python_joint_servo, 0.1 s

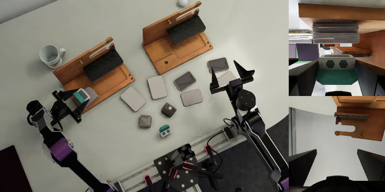R joints 3 2 2 -7 13 -4, 234 -321 187, 98 -17 -14, 16 98 -11, 89. L joints 16 130 72 -34 78 92, 403 226 78, 27 -94 -21, 96 28 0, 59. Camera -22 148 1407, 23 -11 -97, -44 -90 0
right.servo_j([0.056, 0.042, 0.043, -0.122, 0.230, -0.079])
right.gripper.move(0.089)
left.servo_j([0.271, 2.271, 1.260, -0.590, 1.361, 1.601])
left.gripper.move(0.059)

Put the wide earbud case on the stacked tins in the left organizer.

left.servo_j([0.271, 2.275, 1.265, -0.593, 1.364, 1.599])
left.gripper.move(0.018)
